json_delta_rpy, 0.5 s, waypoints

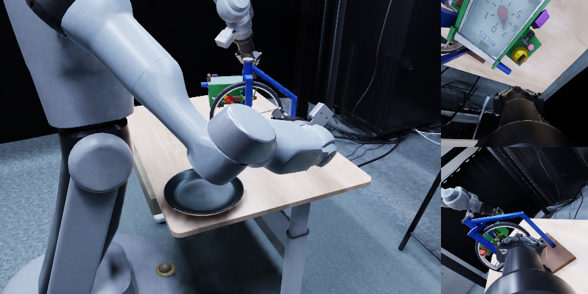R 523 16 148, 19 97 -16, 66 -25 -71, 0. L 570 239 182, 41 25 -88, -43 90 5, 0. Camera -24 -905 628, 33 81 -49, 93 -38 -1

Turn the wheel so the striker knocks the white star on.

{"right": {"position": {"x": -24.7, "y": 8.9, "z": 49.1}, "rotation": {"roll": 0.0, "pitch": -0.2, "yaw": -0.6}}, "left": {"position": {"x": -0.2, "y": -0.3, "z": -0.3}, "rotation": {"roll": -0.8, "pitch": 0.3, "yaw": -0.2}}}
